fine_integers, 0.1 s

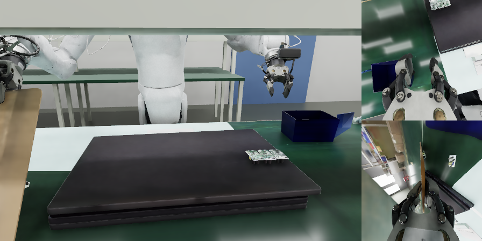R 510 -392 213, 80 9 -60, -59 -5 -80, 5. L 319 425 179, 72 -18 -67, -25 -97 0, 40. Camera 1114 -11 353, -94 10 -31, 10 99 0
51040,-39170,21329,-17231,15667,-7739,544,31910,42498,17880,27622,-3456,12249,4043

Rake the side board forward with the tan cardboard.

47132,-39867,22459,-18187,15791,-7265,0,31897,42496,17864,27622,-3455,12246,4052
